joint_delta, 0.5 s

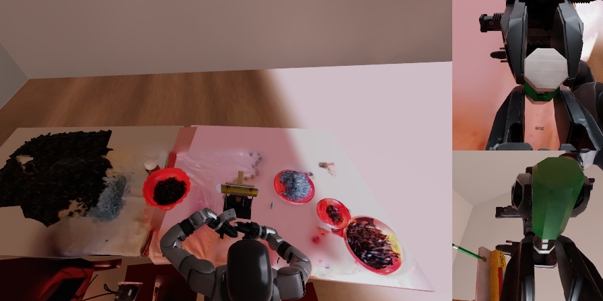R joints -37 -31 61 24 -94 20 -71, 235 25 155, 4 91 40, -90 -15 42, 17. L joints -56 60 -47 -14 -63 54 -46, 214 31 115, -18 -74 -64, -90 -14 41, 21. Camera -116 58 1077, 65 3 -76, 6 -100 1

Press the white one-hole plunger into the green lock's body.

R492496536505518525499486 L500500500500500501500488
